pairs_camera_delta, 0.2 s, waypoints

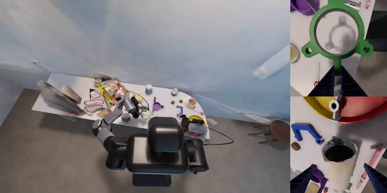R 329 251 1183, -14 4 99, -10 99 -6, 103. L -61 164 1159, 27 38 88, 5 91 -41, 14. Camera 1270, -1 -40 -92

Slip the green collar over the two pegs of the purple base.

R: position x=+0 y=+0 z=+0 rotation rx=+0.0 ry=+0.0 rz=+0.0 | L: position x=+20 y=-39 z=-27 rotation rx=+0.6 ry=+0.7 rz=+1.8 grip=-14
